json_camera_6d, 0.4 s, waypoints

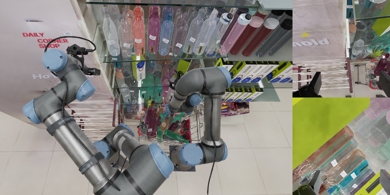R 204 -179 1197, -43 -67 60, -48 74 47, 87. L -308 -130 805, 0 -2 100, 100 4 0, 88. Camera 1081, 1 -46 -89
{"right": {"position": [0.204, -0.179, 1.197], "rotation": [0.761, 0.087, 0.643, -0.483, 0.736, 0.473], "gripper": 0.087}, "left": {"position": [-0.308, -0.130, 0.805], "rotation": [0.042, -0.999, -0.018, 0.999, 0.042, 0.003], "gripper": 0.088}}

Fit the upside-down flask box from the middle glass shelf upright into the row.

{"right": {"position": [0.065, -0.195, 1.187], "rotation": [0.388, 0.426, 0.817, -0.800, 0.596, 0.070], "gripper": 0.087}, "left": {"position": [-0.308, -0.130, 0.805], "rotation": [0.042, -0.999, -0.018, 0.999, 0.042, 0.003], "gripper": 0.088}}
